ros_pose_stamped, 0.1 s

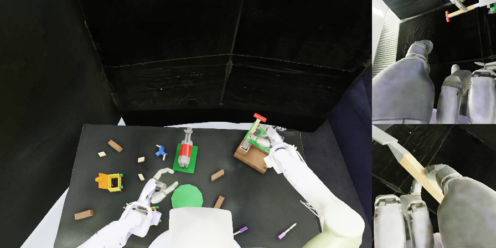R 609 -291 197, 42 76 -50, -72 61 32, 14, tips -37 -92 191, -35 -110 190, -18 -81 94, 4 -77 91, 19 -89 78. L 381 72 245, 31 -95 3, 86 27 -43, 53, tips -49 71 197, -47 134 197, -19 77 97, 5 76 97, 19 85 80. Camera 75 38 1285, 47 -2 -88, -2 -100 1
right_pose: {position: {x: 0.6089, y: -0.2909, z: 0.1973}, orientation: {x: -0.292, y: 0.816, z: 0.330, w: 0.374}}
right_gripper: {position: 0.0138}
right_thumb: {thumb_x: -0.0369, thumb_y: -0.0918, thumb_z: 0.1908}
right_index: {index_x: -0.0346, index_y: -0.1103, index_z: 0.1903}
right_middle: {middle_x: -0.0178, middle_y: -0.0809, middle_z: 0.0938}
right_ring: {ring_x: 0.0038, ring_y: -0.0775, ring_z: 0.0911}
right_little: {little_x: 0.0190, little_y: -0.0891, little_z: 0.0776}
left_pose: {position: {x: 0.3807, y: 0.0717, z: 0.2452}, orientation: {x: 0.276, y: 0.640, z: -0.538, w: 0.473}}
left_gripper: {position: 0.0528}
left_thumb: {thumb_x: -0.0494, thumb_y: 0.0708, thumb_z: 0.1971}
left_index: {index_x: -0.0465, index_y: 0.1337, index_z: 0.1968}
left_middle: {middle_x: -0.0192, middle_y: 0.0772, middle_z: 0.0973}
left_ring: {ring_x: 0.0046, ring_y: 0.0759, ring_z: 0.0972}
left_little: {little_x: 0.0186, little_y: 0.0854, little_z: 0.0804}

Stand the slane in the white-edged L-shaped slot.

right_pose: {position: {x: 0.6079, y: -0.2916, z: 0.1861}, orientation: {x: -0.292, y: 0.816, z: 0.330, w: 0.374}}
right_gripper: {position: 0.0000}
right_index: {index_x: -0.0346, index_y: -0.1102, index_z: 0.1902}
left_pose: {position: {x: 0.3807, y: 0.0717, z: 0.2453}, orientation: {x: 0.277, y: 0.640, z: -0.539, w: 0.473}}
left_gripper: {position: 0.0860}
left_thumb: {thumb_x: -0.0552, thumb_y: 0.0586, thumb_z: 0.1974}
left_index: {index_x: -0.0537, index_y: 0.1496, index_z: 0.1964}
